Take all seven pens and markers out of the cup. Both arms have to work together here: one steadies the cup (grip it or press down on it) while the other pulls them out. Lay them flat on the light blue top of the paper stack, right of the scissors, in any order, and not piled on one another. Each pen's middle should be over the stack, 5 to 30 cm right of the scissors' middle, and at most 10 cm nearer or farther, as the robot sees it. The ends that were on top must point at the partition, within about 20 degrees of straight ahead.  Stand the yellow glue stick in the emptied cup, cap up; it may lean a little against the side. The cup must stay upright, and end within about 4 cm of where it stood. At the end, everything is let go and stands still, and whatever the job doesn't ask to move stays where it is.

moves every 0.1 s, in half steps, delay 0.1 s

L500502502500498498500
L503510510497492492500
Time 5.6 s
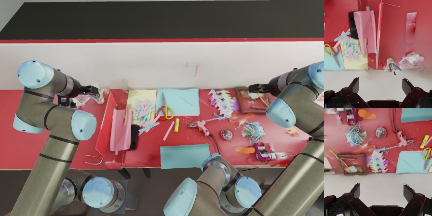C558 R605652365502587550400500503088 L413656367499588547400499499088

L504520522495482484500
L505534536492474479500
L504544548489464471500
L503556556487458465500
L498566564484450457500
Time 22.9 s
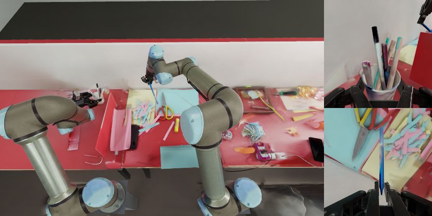C558 R484727439485598515411492456014 L388747429568540562567500426067

R656550470474544482490
R631540464477538486490
R633540464477538486490
R557514483490516495490
R516502495
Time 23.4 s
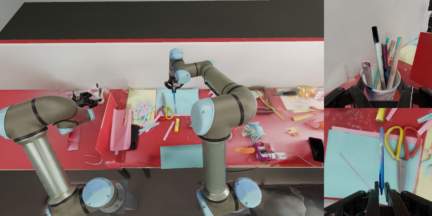C558 R519739432500600496401500490015 L388747429568540562567500426067

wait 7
R498510504
R499522506
R499534508
R499536508
R499526506
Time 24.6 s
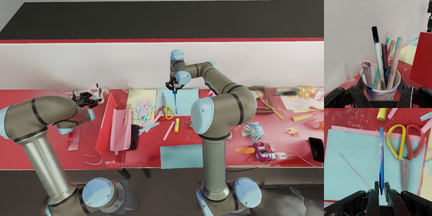C558 R520742433500600496400500491015 L388747429568540562567500426067

R499524506
R499528508
R499534510
R499534510
R499534508
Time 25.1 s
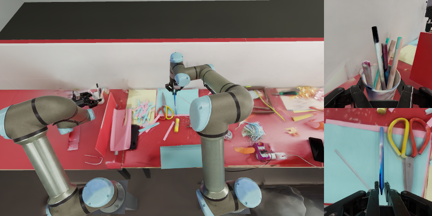C558 R520748434500600496400500491015 L388747429568540562567500426067

R499536508
R501532506
R500532504
R500534504
R500530502
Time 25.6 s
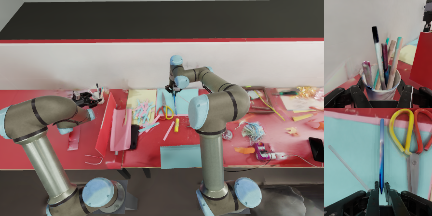C558 R520755436500600496400500491014 L388747429568540562567500426067

R500518500500500498514
R500508500500500498507
R500506500500500500507
R498506498
R498504498
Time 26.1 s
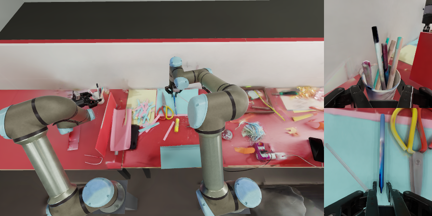C558 R520757436500600496400500491021 L388747429568540562567500426067

hold
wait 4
R497470490502498502500
R492440483507496505500
R480420460517490515500
R471428442526486522500
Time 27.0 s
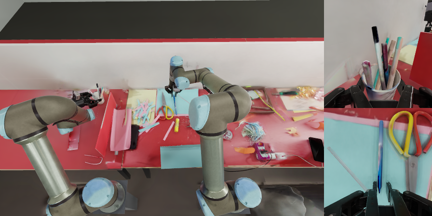C558 R519752434498600498401498489021 L388747429568540562567500426067

R465432427530484525500
R468432429530482525500
R480456456520488516500
R492480483509494507500
R500496502
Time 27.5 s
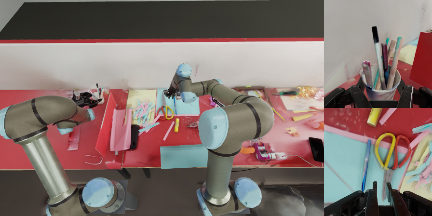C558 R512739420481597516404485476021 L388747429568540562567500426067

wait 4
R485496513504500502500
R438488546513496507500
R367478586527488516500
R295470608538482523500
R236462608547476530500
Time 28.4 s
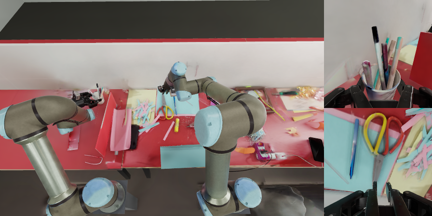C558 R497736431474593526406482470021 L388747429568540562567500426067

R194454583550472538500
R295472542532480525500
R288470513531480527500
R264466487533476533500
R294472484529478530500
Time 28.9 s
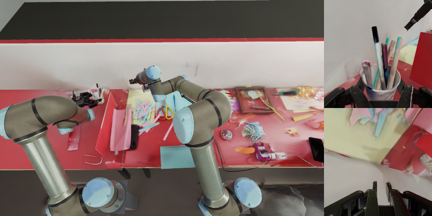C558 R450728445452575544416475451021 L388747429568540562567500426067

R322478460524478526500
R328476443522478526500
R302474423525476532500
R382488442514484521500
R449498470507494509500
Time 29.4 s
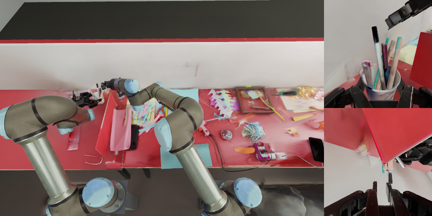C558 R399720434425547547437470429021 L388747429568540562567500426067

R487504491
R498506498
R500506498
R500504498
R500504498
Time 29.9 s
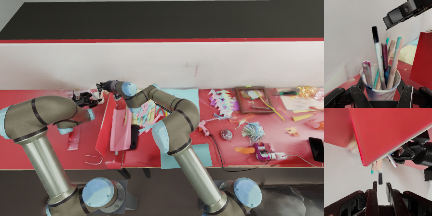C558 R395719432423544546439469427021 L388747429568540562567500426067

R498504498
R498504498
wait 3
R492506505
R483512512
R477518514
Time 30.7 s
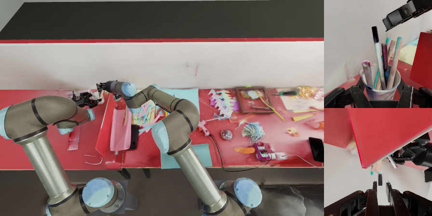C558 R394720432423544546439469427021 L388747429568540562567500426067

R483512510
R485512509
R481514512
R477520514
R485514509
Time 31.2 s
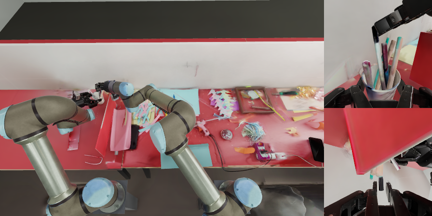C558 R389723435423544546439469427021 L388747429568540562567500426067

R494508505500500500480
R498502500500500500480
R500502500500500500480
R500500500500500500492
R500500500500500500491
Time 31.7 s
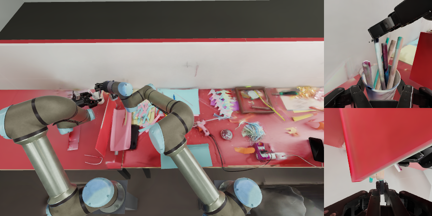C558 R388724436423544546439469427009 L388747429568540562567500426067

R500500500500500500492
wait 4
R505466512
R508432521
R511400531
R511394533
R513396529
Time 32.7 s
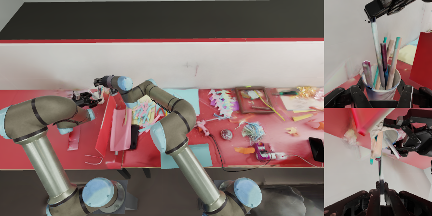C558 R389714439423544546439469427009 L388747429568540562567500426067

R514396525500500500492
R523404488496502496492
R530410457493506495492
R537418424489508493492
R539422416489508491492
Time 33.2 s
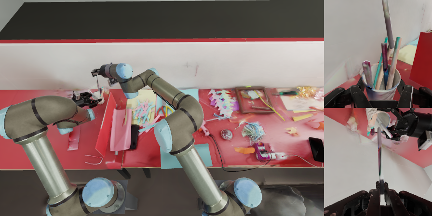C558 R394693438425548546436469430009 L388747429568540562567500426067

R540424410487508491492
R540422410489508491492
R540424410487510491492
R542424410489510491492
R527450441493506495492
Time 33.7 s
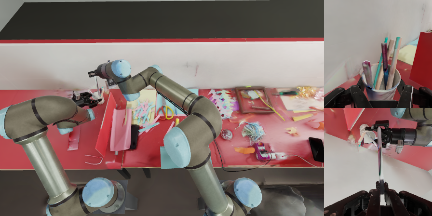C558 R403677418432558546429467438009 L388747429568540562567500426067

R510476475
hold
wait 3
R522512518498504496492
R586552565491512487492
R681606623480526474492
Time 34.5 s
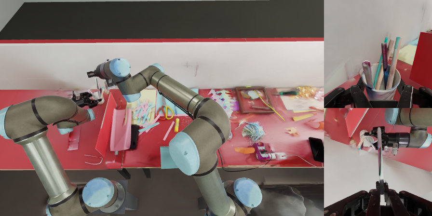C558 R408675415436561546426467441009 L388747429568540562567500426067

R779650656469538463492
R704602604478528474492
R747616591471532470492
R816642573461538465492
R780622560465534471492
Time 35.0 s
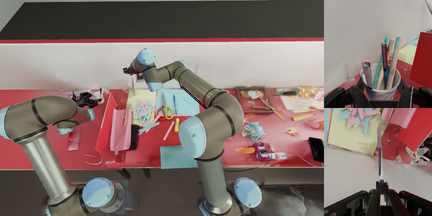C558 R460703440464583543408478467009 L388747429568540562567500426067

R780614515461532473492
R807618477454534474492
R769602478460530477492
R726580448465524485492
R712572427463524487492
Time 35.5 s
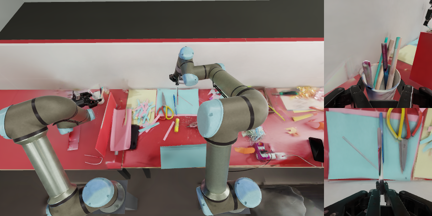C558 R526730442492598518400492497009 L388747429568540562567500426067

R685560435467520489492
R624536445475514492492
R577522459484510495492
R565518466488508497492
R513500491
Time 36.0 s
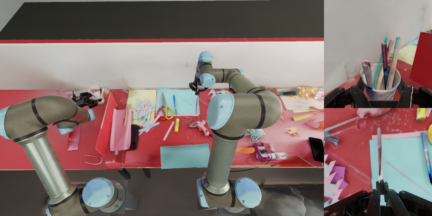C558 R559742429500600496401500511009 L388747429568540562567500426067

hold
hold
hold
hold
hold
hold
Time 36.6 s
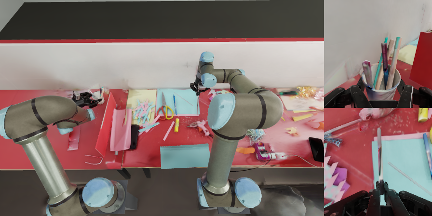C558 R560742428500600496401500511009 L388747429568540562567500426067

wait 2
R503510508
R504518518
R504526524
R504522522
R504524520
R504526520
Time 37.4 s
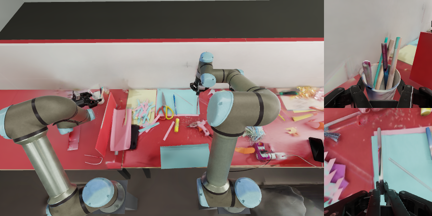C558 R561745432500600496401500512009 L388747429568540562567500426067

R504530520
R504526518
R503528514
R503532510
R503534508
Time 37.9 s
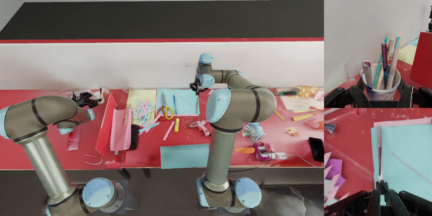C558 R561751435500600496401500512009 L388747429568540562567500426067

R503536506
R500536504
R500528502
R500514500500500500514
R500506500500500500507
